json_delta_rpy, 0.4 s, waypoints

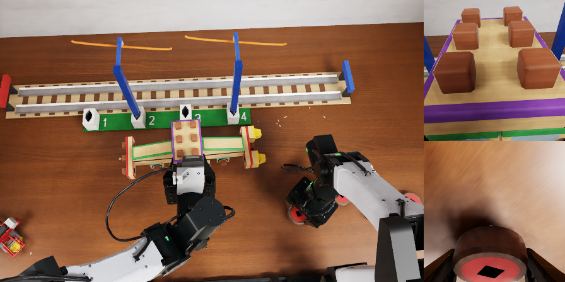R 180 -200 18, -18 19 -97, -73 -68 0, 50. L 283 64 155, 96 3 -26, 3 -100 -2, 64. Camera 29 22 899, 37 -1 -93, -4 -100 0

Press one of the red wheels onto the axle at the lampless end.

{"right": {"position": {"x": 0.8, "y": -0.2, "z": 3.0}, "rotation": {"roll": 0.5, "pitch": -0.6, "yaw": 0.0}, "grip": 0.10}, "left": {"position": {"x": 0.0, "y": 0.0, "z": -0.1}, "grip": 0.25}}
